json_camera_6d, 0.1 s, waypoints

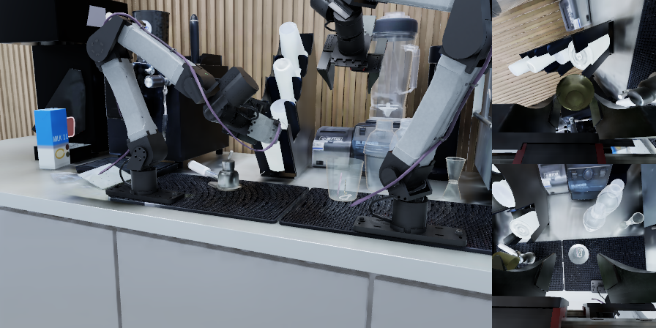R 248 -189 997, 28 46 84, 90 18 -40, 86. L 7 -118 1099, 55 9 83, -34 93 13, 53. Camera 306, 0 -98 -21
{"right": {"position": [0.248, -0.189, 0.997], "rotation": [0.333, -0.868, 0.368, 0.900, 0.176, -0.400], "gripper": 0.086}, "left": {"position": [0.007, -0.118, 1.099], "rotation": [0.764, 0.351, -0.542, -0.338, 0.932, 0.128], "gripper": 0.053}}

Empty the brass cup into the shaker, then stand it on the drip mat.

{"right": {"position": [0.248, -0.189, 0.997], "rotation": [0.332, -0.870, 0.365, 0.900, 0.176, -0.399], "gripper": 0.087}, "left": {"position": [-0.032, -0.117, 1.122], "rotation": [0.801, 0.189, -0.568, -0.225, 0.974, 0.006], "gripper": 0.012}}
